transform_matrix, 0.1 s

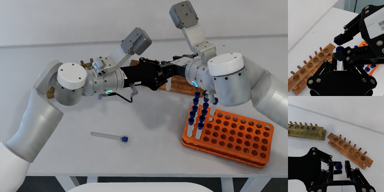R 541 -35 257, 69 34 -64, 44 -90 0, 25. L 540 -30 225, 42 -84 -35, -89 -45 0, 12. Camera 24 7 878, 56 3 -83, 1 -100 -3
right matrix: 0.573 0.445 0.688 0.541 0.288 -0.896 0.339 -0.035 0.767 0.003 -0.641 0.257; gripper: 0.025
left matrix: 0.157 -0.894 0.420 0.540 -0.318 -0.448 -0.835 -0.030 0.935 -0.003 -0.355 0.225; gripper: 0.012

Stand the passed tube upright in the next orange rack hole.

right matrix: 0.576 0.453 0.680 0.542 0.293 -0.892 0.345 -0.033 0.763 0.000 -0.646 0.253; gripper: 0.000
left matrix: 0.156 -0.894 0.420 0.540 -0.318 -0.448 -0.835 -0.030 0.935 -0.003 -0.355 0.225; gripper: 0.000
